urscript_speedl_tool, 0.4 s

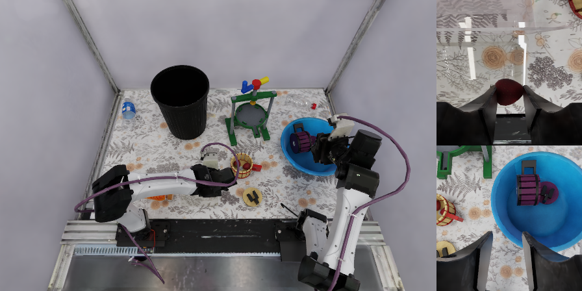R 334 685 402, -14 51 85, 99 0 17, 39. L -36 881 325, 1 87 49, 100 -3 3, 31. Camera 961, -1 86 51, 100 1 0

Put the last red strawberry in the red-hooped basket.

speedl(in_tool([0.000, 0.000, 0.000, 0.00, 0.00, 0.00]), a=5) # right
rq_move(138) # right
speedl(in_tool([0.028, 0.112, -0.004, 0.01, -0.13, 0.09]), a=5) # left
rq_move(181) # left
